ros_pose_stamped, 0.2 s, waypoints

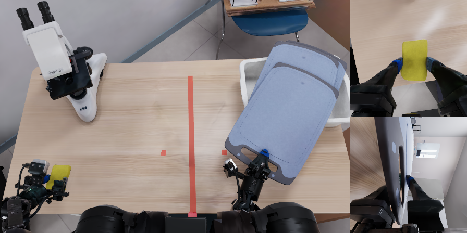R 250 -227 125, 88 -46 -13, 13 -5 99, 9. L 189 434 87, 57 -10 -81, -17 -99 0, 51. Camera -3 1 994, 40 5 -91, -1 -100 -6
right_pose: {position: {x: 0.2503, y: -0.2265, z: 0.1248}, orientation: {x: 0.641, y: 0.395, z: 0.337, w: 0.565}}
right_gripper: {position: 0.0087}
left_pose: {position: {x: 0.1892, y: 0.4341, z: 0.0868}, orientation: {x: 0.949, y: -0.080, z: 0.305, w: 0.027}}
left_gripper: {position: 0.0514}

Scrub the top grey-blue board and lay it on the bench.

right_pose: {position: {x: 0.2517, y: -0.2236, z: 0.1336}, orientation: {x: 0.644, y: 0.395, z: 0.339, w: 0.561}}
right_gripper: {position: 0.0000}
left_pose: {position: {x: 0.1880, y: 0.4353, z: 0.0878}, orientation: {x: 0.949, y: -0.085, z: 0.303, w: 0.027}}
left_gripper: {position: 0.0100}
